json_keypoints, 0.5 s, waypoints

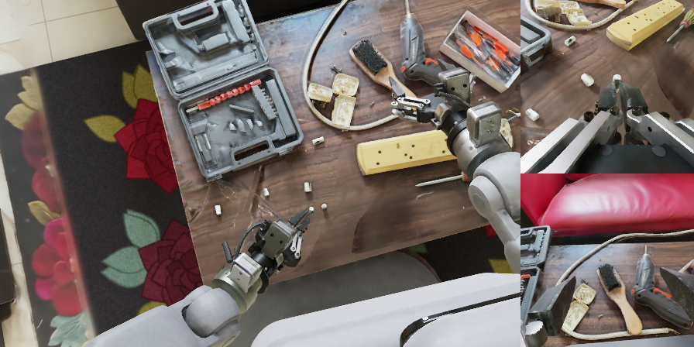R 419 -216 194, 80 11 -59, 14 -99 0, 88. L 227 4 58, 49 -71 -51, -76 -63 15, 7. Camera 150 118 1274, 14 -3 -99, -22 -98 0
{"right": {"points": [322.9, -229.5, 265.0, 411.2, -162.3, 194.1, 426.5, -269.4, 194.4]}, "left": {"points": [168.6, 88.5, 118.8, 217.1, -4.9, 59.6, 237.4, 12.0, 55.7]}}

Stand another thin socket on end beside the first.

{"left": {"points": [175.8, 99.7, 75.6, 222.6, 1.6, 23.9, 239.8, 11.9, 23.8]}}
